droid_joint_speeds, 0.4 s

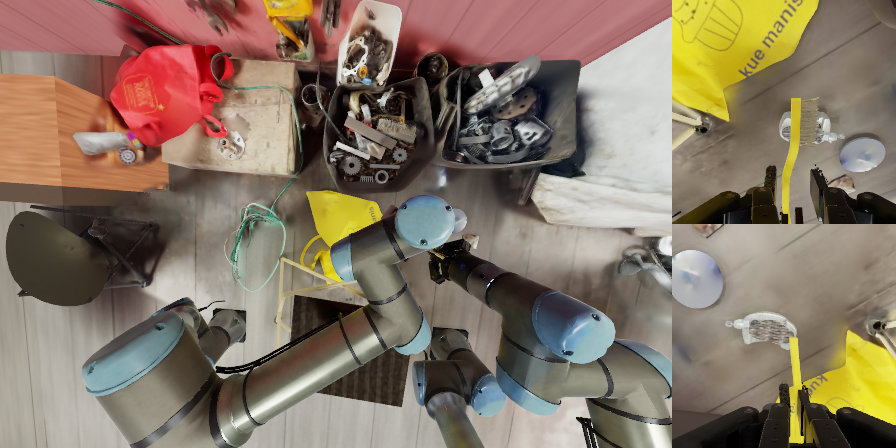R joints 96 -96 114 -115 -82 -52, 436 -252 223, 9 15 -99, -86 52 0, 8. L joints 32 -48 55 -108 -113 63, 465 -206 223, -22 -36 -91, 85 -53 1, 30. Camera 548 17 767, -10 3 -100, 7 -100 -3

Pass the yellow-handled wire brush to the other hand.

[0.00, 0.00, 0.00, 0.00, 0.00, 0.00, 1.00, 0.00, 0.02, 0.01, -0.02, -0.03, 0.02, 1.00]
